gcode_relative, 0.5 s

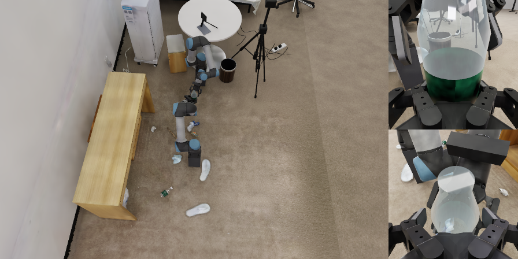R 52 -28 504, 26 70 -67, 94 -34 0, 84. L 45 -37 440, -61 -72 -35, -76 64 0, 58. Camera -81 1750 3136, 3 -45 -89, -100 -7 0

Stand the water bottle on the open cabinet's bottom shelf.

T1 G91 G1 X-22.1 Y-59.3 Z56.8 A0.0 B0.0 C0.0 S84.5
T2 G91 G1 X0.7 Y0.2 Z-0.2 A0.0 B0.0 C0.0 S18.4
